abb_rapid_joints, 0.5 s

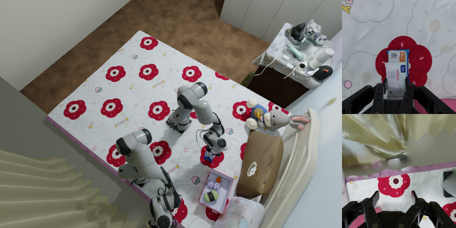R joints -49 -36 30 -153 21 119 64, 348 -410 275, 0 -1 -100, -99 13 0, 82. L joints -4 -5 -11 -157 -4 152 -107, 382 208 107, 0 0 -100, 100 10 0, 44. Camera 296 -279 1729, -24 32 -91, 80 60 0
T_ROB_R: MoveAbsJ [-49.0,-36.3,30.4,-152.7,20.8,118.9,63.7], vmax, fine, tool0;
T_ROB_R: g_MoveTo 81.9;
T_ROB_L: MoveAbsJ [-4.0,-5.4,-10.9,-157.2,-4.1,151.6,-107.0], vmax, fine, tool0;
T_ROB_L: g_MoveTo 43.5;

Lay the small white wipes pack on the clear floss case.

T_ROB_L: MoveAbsJ [-4.7,-2.5,-3.8,-159.9,-22.7,157.2,-82.1], vmax, fine, tool0;
T_ROB_L: g_MoveTo 3.4;
